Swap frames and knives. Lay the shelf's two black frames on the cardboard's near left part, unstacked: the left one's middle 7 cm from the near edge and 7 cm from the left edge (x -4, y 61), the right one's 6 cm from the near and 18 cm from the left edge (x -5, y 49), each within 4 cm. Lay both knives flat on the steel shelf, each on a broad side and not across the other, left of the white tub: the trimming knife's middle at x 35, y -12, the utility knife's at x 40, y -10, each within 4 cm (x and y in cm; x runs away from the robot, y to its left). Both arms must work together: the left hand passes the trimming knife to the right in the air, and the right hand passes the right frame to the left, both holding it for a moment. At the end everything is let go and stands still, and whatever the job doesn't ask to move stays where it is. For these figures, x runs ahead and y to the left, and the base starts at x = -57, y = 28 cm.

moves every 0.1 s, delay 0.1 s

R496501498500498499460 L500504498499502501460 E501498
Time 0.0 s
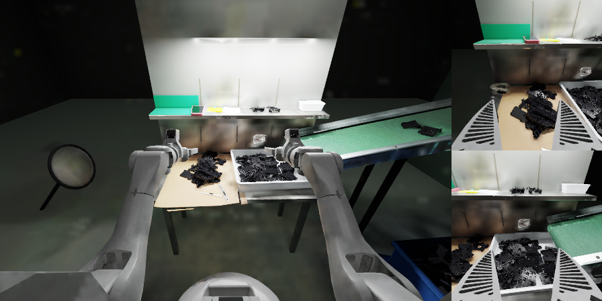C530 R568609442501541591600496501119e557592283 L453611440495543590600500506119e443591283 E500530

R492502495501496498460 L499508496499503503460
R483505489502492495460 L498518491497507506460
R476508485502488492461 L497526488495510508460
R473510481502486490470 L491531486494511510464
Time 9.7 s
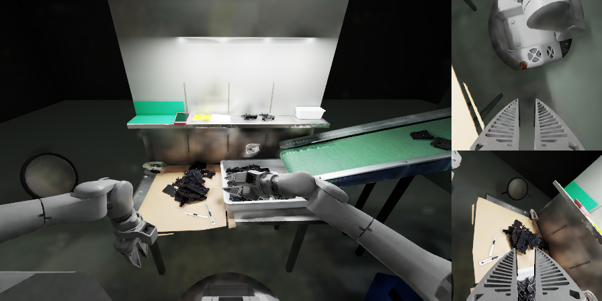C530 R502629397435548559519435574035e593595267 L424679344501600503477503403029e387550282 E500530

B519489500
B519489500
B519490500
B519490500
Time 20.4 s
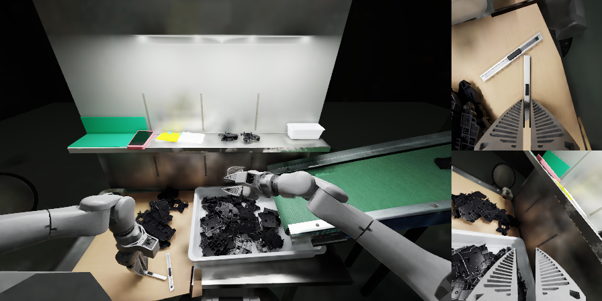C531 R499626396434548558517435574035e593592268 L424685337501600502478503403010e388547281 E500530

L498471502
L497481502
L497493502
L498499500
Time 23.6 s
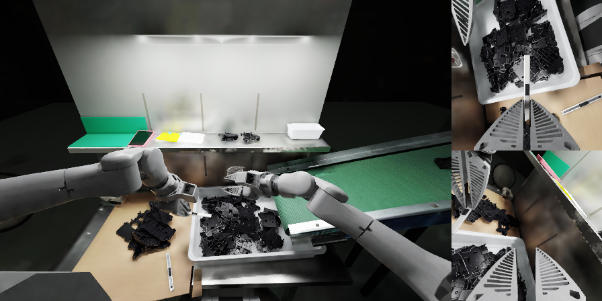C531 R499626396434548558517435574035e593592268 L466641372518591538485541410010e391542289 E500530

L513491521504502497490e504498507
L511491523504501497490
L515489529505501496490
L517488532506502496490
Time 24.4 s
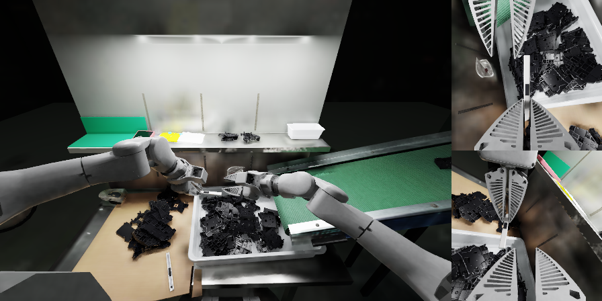C531 R499626396434548557517435574035e593592269 L475633393528582549487554417010e395543294 E500530

R494494497497496503500 L512492522504502497490
R488494491496493505500 L510490521504501497490
R484493491495491506500 L508490515504501498490
R481496491495491506500 L507492509503501499490
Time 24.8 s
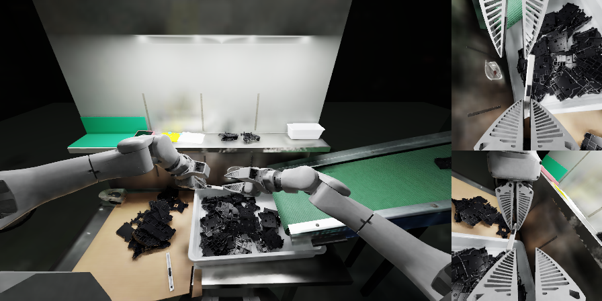C531 R499624397429547552516439578034e593591272 L477633398530581551488556418012e396544296 E500530

R478501497497494504500 L506492507503501499490
R476506499498496502500 L507493505
R477509498498497501500 L507493504
R482509498 L508494504
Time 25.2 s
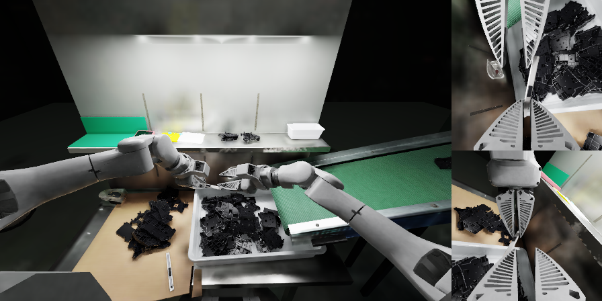C531 R493624399425546548515441580034e589590277 L476632399530580552488557419013e396544296 E500530

R484509497 L508494503
R486509496 L508494503
R487508495 L508494503
R489507495 L507493504
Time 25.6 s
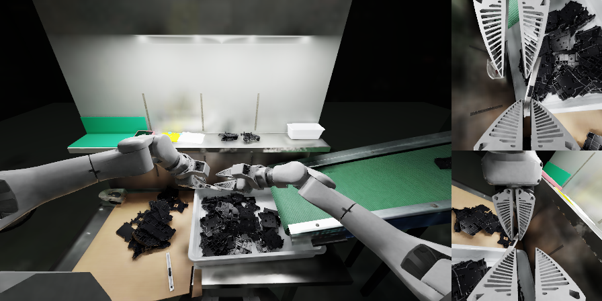C531 R490625401425546548515441579034e587591279 L476632399530580552488557419013e396544296 E500530

R489508494 L507493504
R488509494 L508493503
R488509495 L508493504
R490507494 L507493504
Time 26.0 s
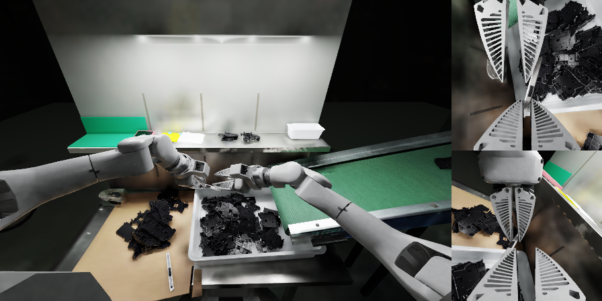C531 R488626402425546548515441579034e585591280 L476632399530580552488557419013e396544296 E500530

R492506492 L508493503
R493506492 L508493503
R493506492499498500466 L507493504
R493506492499498500466 L507494504
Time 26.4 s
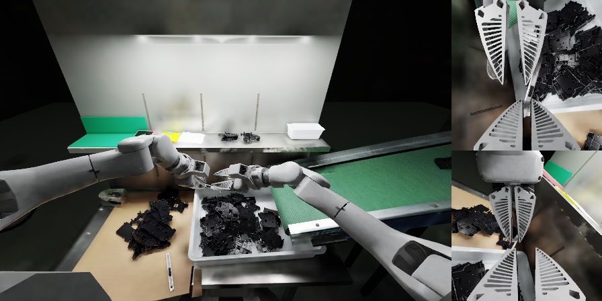C531 R487627402425546547515441580013e584591280 L477632400530580552488557419013e396544296 E500530

R495504493499498500487 L507494503
R497504495 L506496502
R497504495 L506496502
R497504495 L506496502
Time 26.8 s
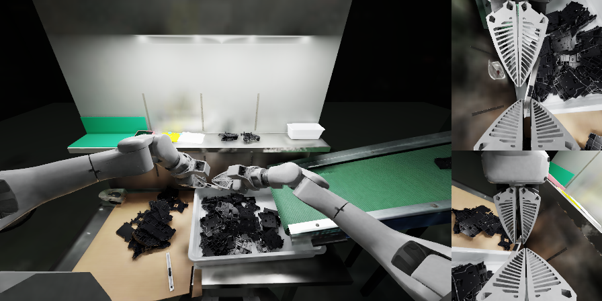C531 R486627401424546547514441580000e584591281 L477632400530580552488558419013e396544296 E500530

R497504495 L506496502
R497504495 L506496502
R497504495 L506496502
R497504495 L506496502
R497504495 L506496502
R497504495 L505496502
R497504495 L505496502
R497504495 L505496502
R499501497 L505496502
R501499499 L505496502
R503496501 L505496502
R505493503 L505496502
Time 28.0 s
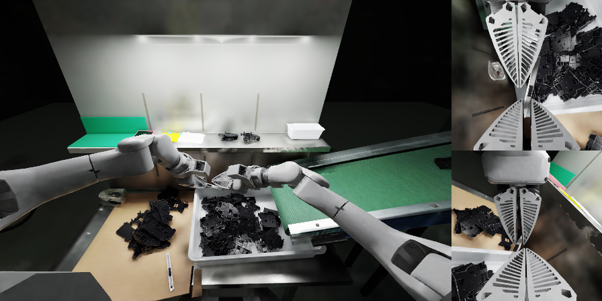C531 R487626401424546546513442580000e585590281 L478631400531579553488558420013e396544296 E500530

R506490504 L503497501
R506488505
R510487500
R513487495 L499501501500500500490
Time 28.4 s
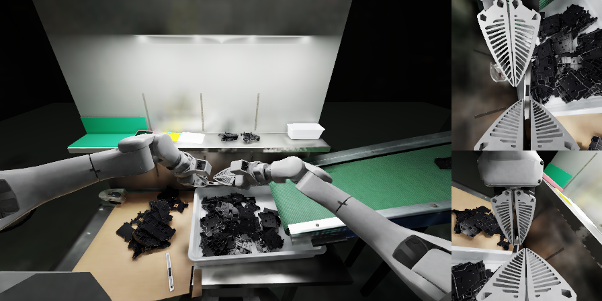C531 R490622402424546545513442580000e586589282 L479630401531579553488559420010e397544296 E500530

R514491489500501500540 L499502499499500500490
R513495486499500500540 L499502499499500500490
R510497486499500500527
R506499492500500500505
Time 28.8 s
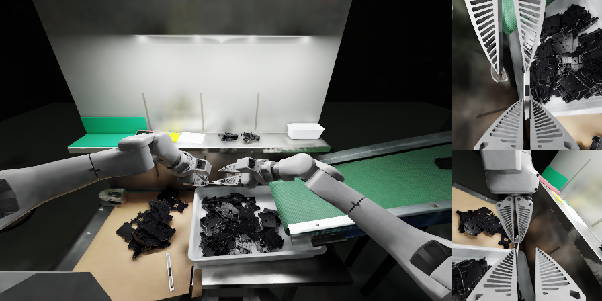C531 R495618398424546546513442580039e591589279 L479630401531579553488559420010e397544296 E500530

R505499492
R506497493
R505497493
R504498493
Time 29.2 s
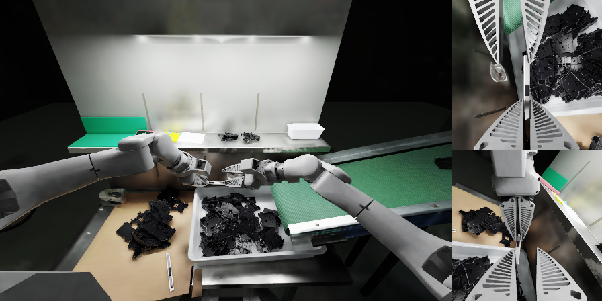C531 R497618396424546546513441580039e593589276 L479630400531579553488559420010e397544296 E500530

R504499493
R504499494
R505498494
R503499496
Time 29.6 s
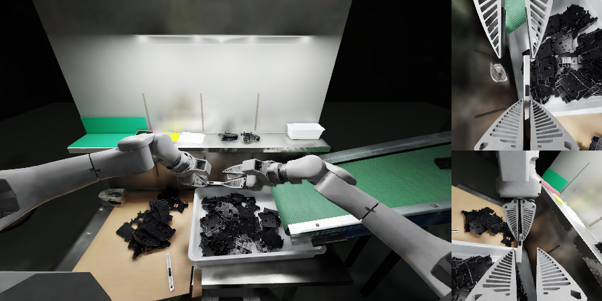C531 R498617394424546546513441580039e595589275 L479630400531579553488559420010e397544296 E500530

R501500497
hold
hold
hold
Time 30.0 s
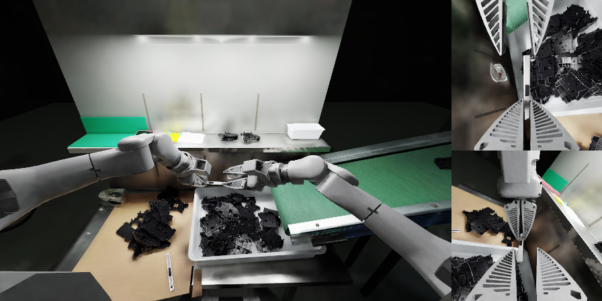C531 R499617393424546546513442580039e596589274 L479630400531579553488559420010e397544296 E500530

hold
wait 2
R497504501499501500500
R493508502
R486513503499502499500
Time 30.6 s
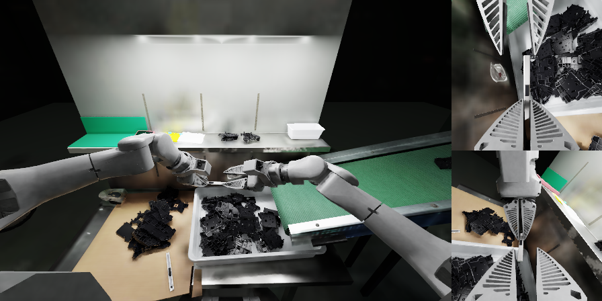C531 R497618393424547546514443581039e594589274 L479630400531579553488559420010e397544296 E500530

R484517505499503497500
R483514508
R485510510
R489507510
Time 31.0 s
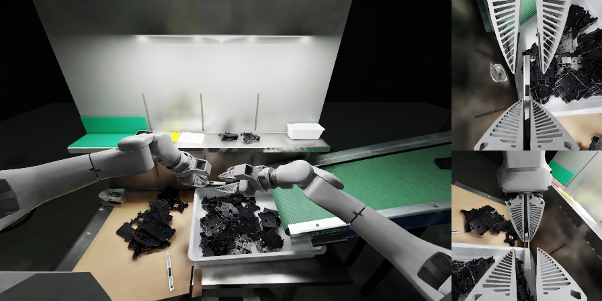C531 R492624395427549547515444582039e590591276 L479630400532579553488559420010e397544296 E500530

R490505508
R491504507
R492503506
R493502505
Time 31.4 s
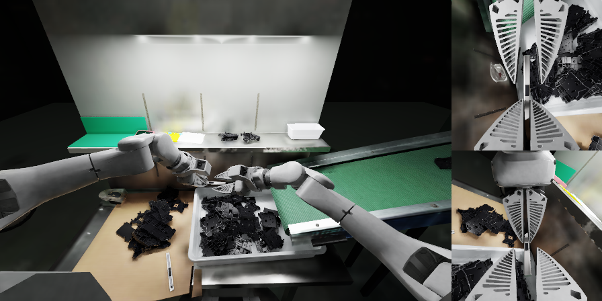C531 R488627397427549547515444582039e587591278 L479630400532579553488559420010e397544296 E500530

R495502504
R495502504
R494502504
R493502504
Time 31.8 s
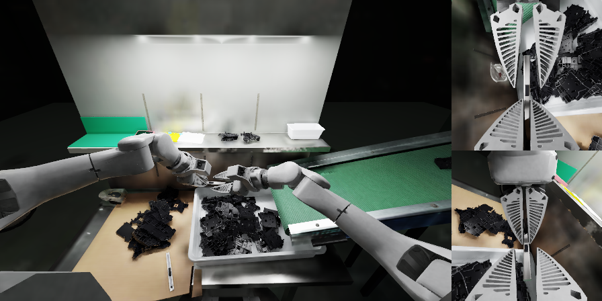C531 R487628398427549547515444582039e585591279 L479630400532579553488559420010e397544296 E500530

R496501503
R498500502
R499500501501500499461
R498500501501500499461
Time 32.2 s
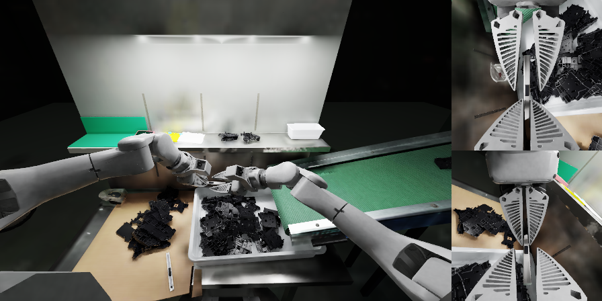C531 R486628399427549547515444582018e584591279 L479630400532579553488559420010e397544296 E500530

R498500501501500500482
R499500500501500500489
R499500500501500500489
R499500500500500500489
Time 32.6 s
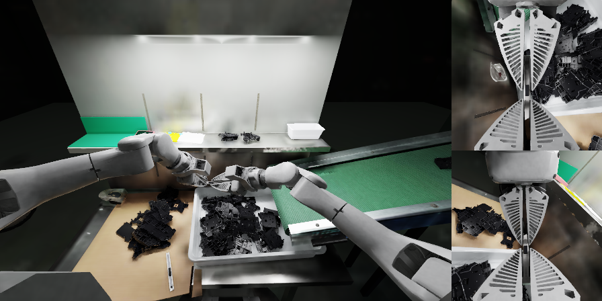C531 R486628399427549548515443581012e584591279 L478630401531579553488559420010e397544297 E500530

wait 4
L501500500500500500524
L501500500500500500524
L500500500500500500519
hold
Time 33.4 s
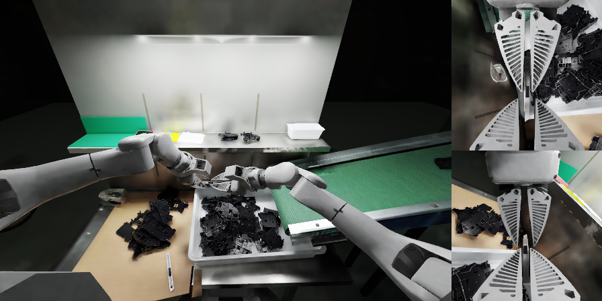C531 R486628399427549547515443581012e584591279 L479630401532579553488559420031e397544297 E500530

hold
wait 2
L498494497
L496489493
L493481489503501499500
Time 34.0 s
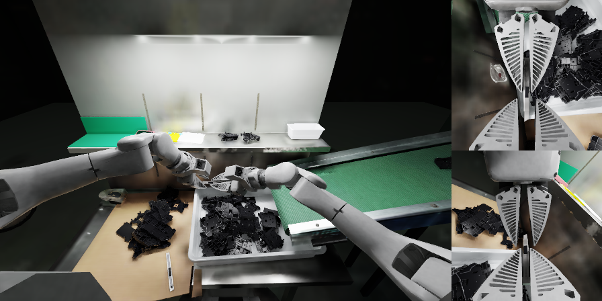C531 R486628399427549547515443581012e584591279 L479628399532579553487559420032e395543294 E500530

L492476485505501497500
R506496499500501501490 L497487487509504494500
R511491498500502503490 L505500492513506492500
R521484497500505506490 L506508490511506493500
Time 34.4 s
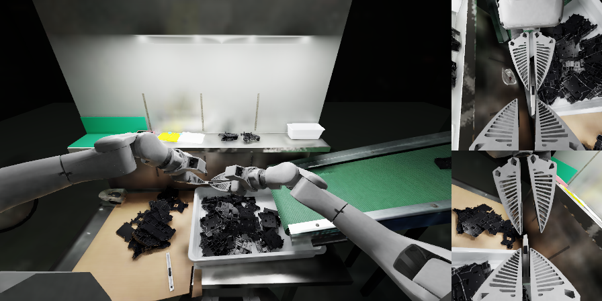C531 R487626399427548548516443581012e586592277 L479620397541567562489571430032e389541286 E500530

R527480494499507508490 L506508490510506493500
R525485493498506507490 L505504494509505494500
R525486492498506506490 L502506494508504495507
R528481493499507507490 L503503495509504495507
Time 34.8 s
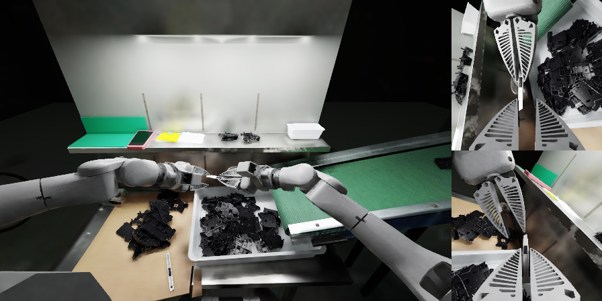C531 R497619400428541556531446579012e588594270 L482622397553553566490581442035e383543284 E500530

R529480492499508508490 L503505493508505495505
R518490493499505505490 L501505494505503497500
R518490493498505505490 L501504494506503497500e499509491
R526481494499507507490 L503501494508504496500e500511491
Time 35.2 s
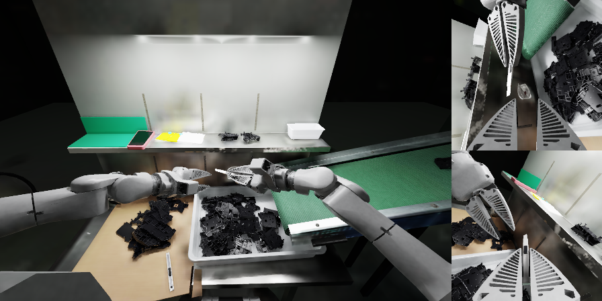C531 R507612398430535562542450576012e592595262 L483621396559542569492588453039e382545281 E500530

R529480493499507508490 L505507489508505495500
R517490493498504506490 L503505492505503496500
R518489494498505505490 L503504492505503496500
R526481494499507507490 L504500492508504495500
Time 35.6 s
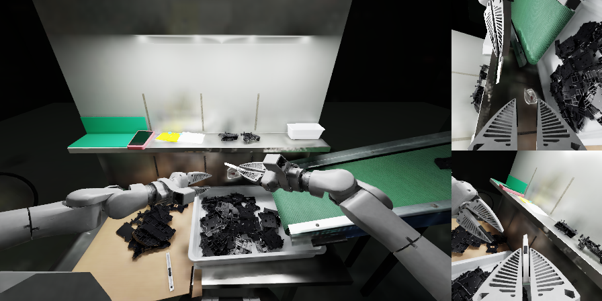C531 R516605396432530567552455573012e593595255 L484621394565531569495593463039e382548279 E500530

R529479492499507508490 L504502490509505495500
R517490493499504506490 L502503493506503497500
R517489495499505506490 L502502492506503497500
R525480496499507508490 L503499490508505496500
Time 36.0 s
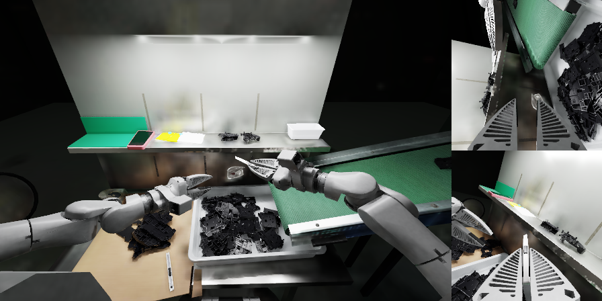C531 R526598394436524573562461568012e594595248 L485621391570519568499597474039e383552278 E500530

R529478495499508508490 L503501488509505495500
R518488495499505505490 L502502493506503497500e505514497
R518488497498506506490 L503502492506503496500e506515498
R526481499498509509490 L504500488508505495500
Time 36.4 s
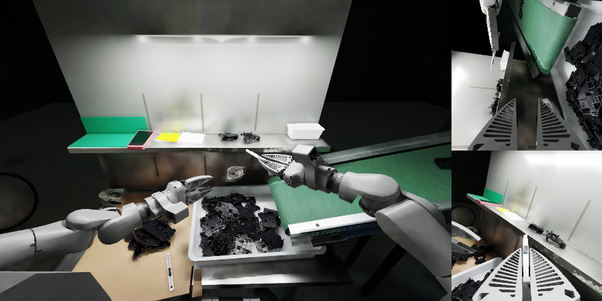C531 R535591393441520578571468562012e592596242 L486619388575507566504599486039e385557278 E500530

R529480499498510509490 L504501487509505495500
R528482502497512509490 L503498488511506494500
R530481506497513509490 L504498487512507493500
R521486505498510507490 L503498492509504495500
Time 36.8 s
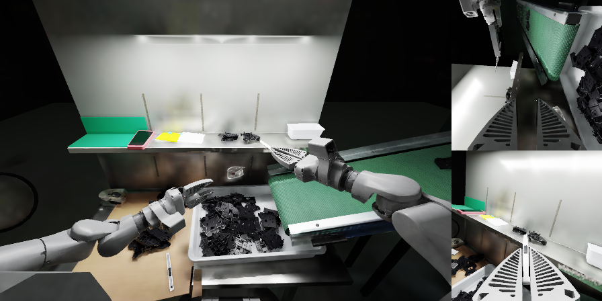C531 R547583394452516587584479550012e588598240 L487619382581490558511599501039e389562280 E500530

R519489511497511507490 L503499497504501498500
R522488518496515508490
R519491527495517508490
R510496532494517507490
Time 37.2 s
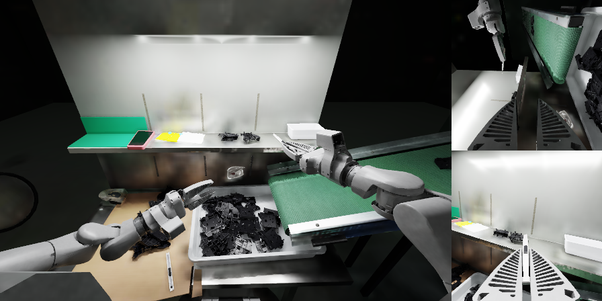C531 R556581400470518594594490532012e580600246 L488618382581487557513599504039e391565282 E500530

R503500536495515505490
R499502536496513503490
R500505533495511502490
R499506533495511502490
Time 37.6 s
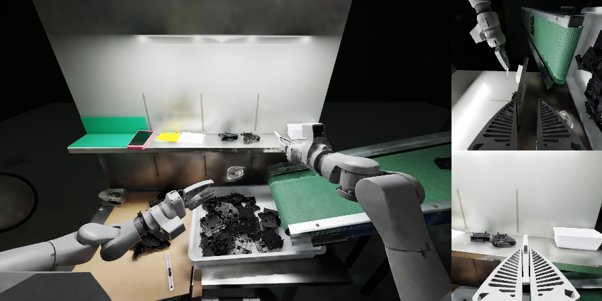C531 R557585414487525596599497514012e566601260 L488618382581487557513599505039e391565282 E500530

R498507535495512502490
R495508535495511502490 Le501504496
R496508532495510502490 Le501505495
R497508527496509501490 L501502498
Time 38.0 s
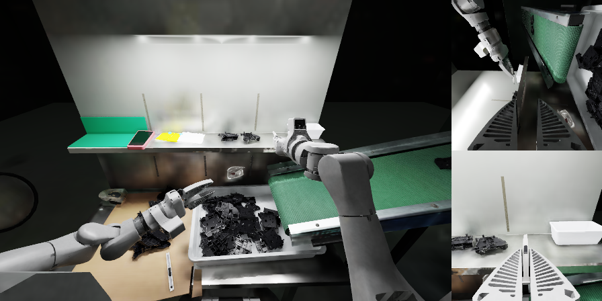C531 R556589427502532595600499498012e554598273 L488618382581487557513599505039e391566281 E500530

R496506523497508501490
R496504519498506501490
R498500512499503501490
R500503506
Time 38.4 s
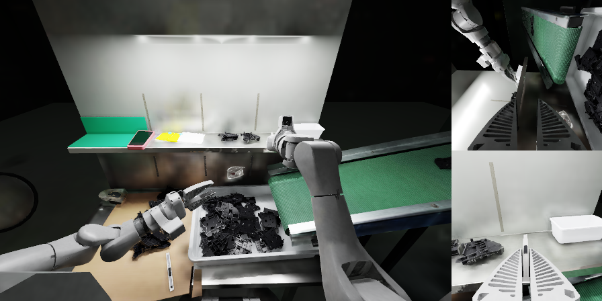C531 R555592433509536593600500491012e546594280 L488618382581487557513599505039e391566281 E500530

R501507504500502500490
R502508503
R500508502e503501500
R501507502
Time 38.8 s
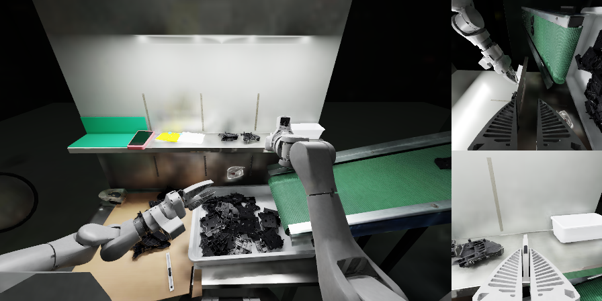C531 R555595435511536593599500489012e545594281 L488618381581487557513599505039e391566280 E500530

R500508501
R500508501
R499508500
R499505500
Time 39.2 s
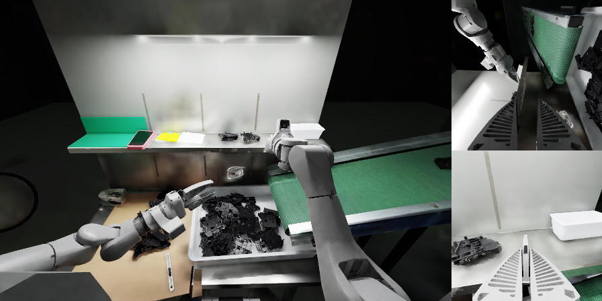C531 R555597435511536593599500488012e546594280 L488618382581487557513599505039e391566280 E500530

R499503500
hold
hold
hold
hold
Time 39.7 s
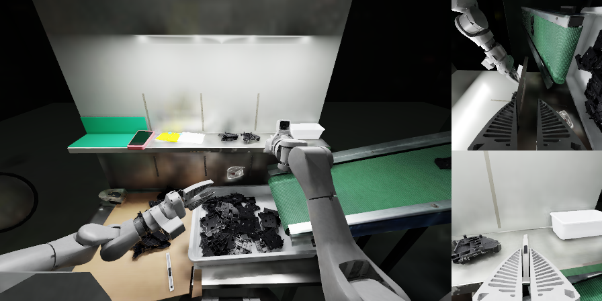C531 R555597435511536593599500488012e546594280 L488618382581487557513599505039e391566280 E500530

hold
R499501500499500501514
R499501500499500501513
R499501500499500500511
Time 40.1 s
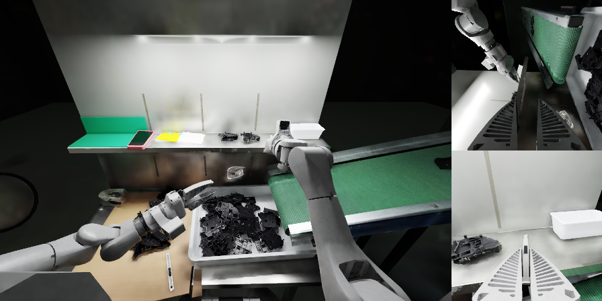C531 R554597435510536593599501489021e546594280 L488618382581487557513599505039e391566280 E500530

R503502499
R504502499
R504501500
R503501500
R503497498
R503491497
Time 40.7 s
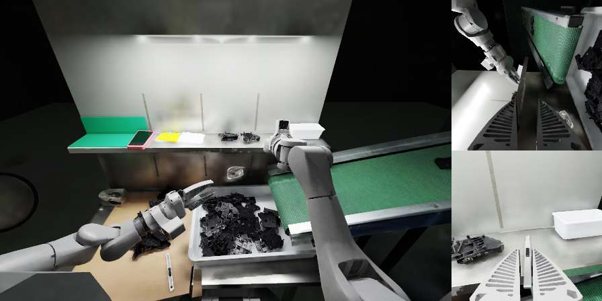C531 R554597435510537593599501489023e546594280 L488618382581487557513599505039e391566280 E500530

R502480489
R500469482501499500500
R493475486501492501540
R490487493500487502540
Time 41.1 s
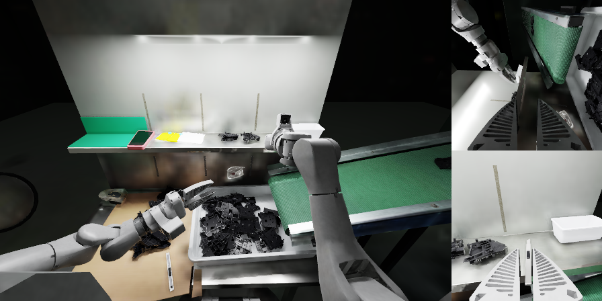C531 R551589430504537593600501495042e548594281 L488618382581487557513599505039e391566280 E500530

R490493497500485501540
R489493499500484500540
R487493500501485499540
R486494502502487499531
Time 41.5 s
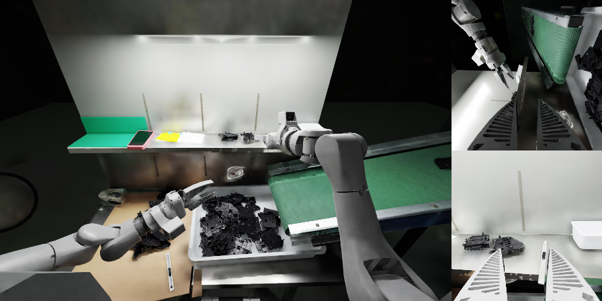C531 R543588429482537591598503519104e559595283 L488618382581487557513599505039e391566280 E500530

R491495503502491499516e529497504
R493495503502494498506e524497503
R493496503502495498500
R492496503502495499500
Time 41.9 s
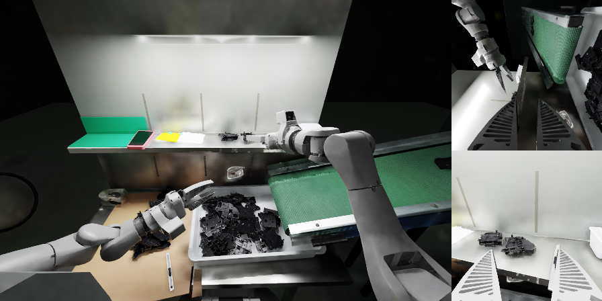C531 R538588429472536589595501530119e568594284 L488618382581487557513599505039e391566280 E500530

R493496502502496499500
R494496502502497499500
R494496502502497499500
R494496502502497499500
